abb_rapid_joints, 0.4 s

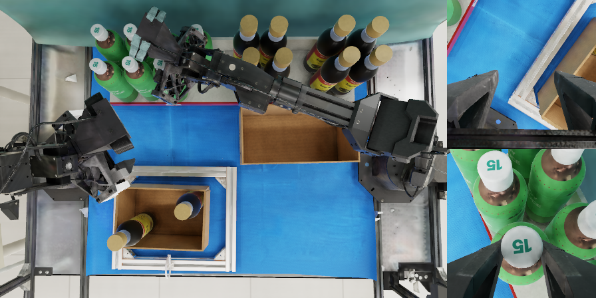R joints -19 34 -38 -4 51 7, 223 151 253, 28 63 -72, 91 -41 0, 28. L joints -2 -28 14 11 87 -33, 31 204 336, 19 -30 -94, -84 -54 0, 46. Camera 3 2 870, 6 2 -100, 0 -100 -2
T_ROB_R: MoveAbsJ [-18.8,34.2,-38.5,-4.2,50.8,6.7], vmax, fine, tool0;
T_ROB_R: g_MoveTo 27.8;
T_ROB_L: MoveAbsJ [-1.8,-28.2,13.7,10.8,86.9,-33.1], vmax, fine, tool0;
T_ROB_L: g_MoveTo 46.4;

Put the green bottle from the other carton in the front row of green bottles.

T_ROB_R: MoveAbsJ [-18.8,34.2,-34.4,-4.5,46.6,7.1], vmax, fine, tool0;
T_ROB_R: g_MoveTo 0.0;
T_ROB_L: g_MoveTo 46.9;
